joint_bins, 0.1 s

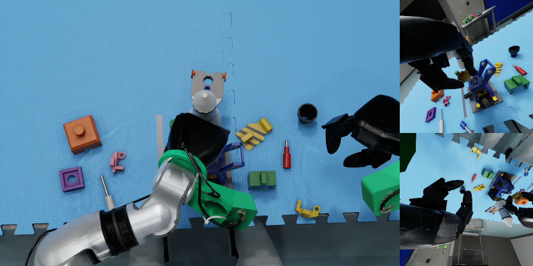R joints -28 -71 24 23 3 -41 26, 285 -210 190, -14 34 -93, 67 72 17, 20, tips -2 69 133, -2 96 131, -43 38 56. L joints -53 31 -63 -13 44 43 -38, 303 8 139, 7 13 -99, -72 70 4, 29, tips 10 -68 133, 8 -102 134, -37 -38 67. Camera 79 29 1040, 29 -2 -96, -7 -100 0

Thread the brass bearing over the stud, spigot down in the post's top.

128 128 128 128 128 128 128 65 128 128 128 128 128 128 128 128 128 129 126 128 132 128 125 131 0 128 128 128 128 128 128 128 128 128
